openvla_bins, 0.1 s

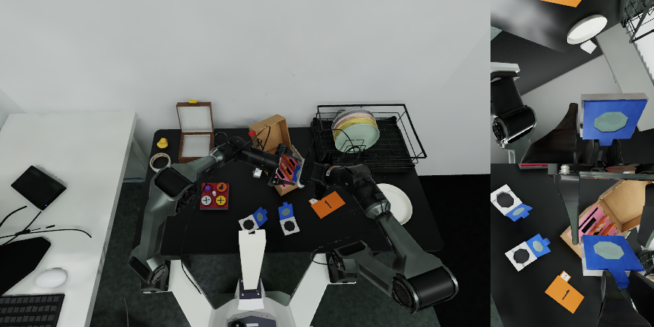R 207 38 875, -26 2 97, 28 -96 10, 16. L 164 27 925, 91 33 24, 32 -94 8, 77. Camera 1078, -1 -51 -86

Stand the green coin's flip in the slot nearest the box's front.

128 127 129 127 129 127 0 126 127 129 128 127 128 199
